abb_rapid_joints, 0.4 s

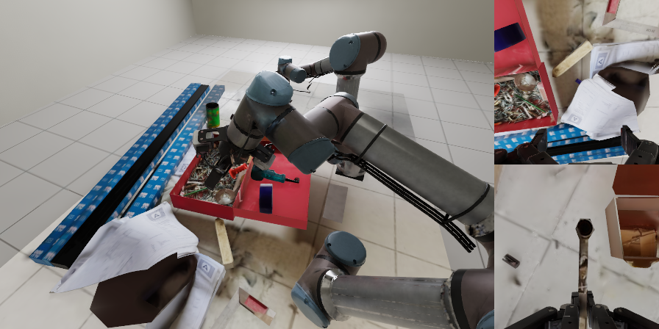R joints 50 -79 110 -120 -90 25, 481 -543 131, 0 0 -100, 90 44 0, 12. L joints 73 -125 112 -103 -82 -16, 377 381 419, 46 0 -89, -2 100 0, 88. Camera 110 769 872, 31 -68 -66, -91 -42 0
T_ROB_R: MoveAbsJ [50.4,-79.5,110.0,-119.9,-89.8,25.2], vmax, fine, tool0;
T_ROB_R: g_MoveTo 11.5;
T_ROB_L: MoveAbsJ [72.8,-125.2,112.4,-102.8,-82.0,-15.8], vmax, fine, tool0;
T_ROB_L: g_MoveTo 87.5;

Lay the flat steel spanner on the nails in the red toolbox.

T_ROB_R: MoveAbsJ [59.8,-75.4,103.5,-117.8,-89.7,33.7], vmax, fine, tool0;
T_ROB_R: g_MoveTo 0.0;
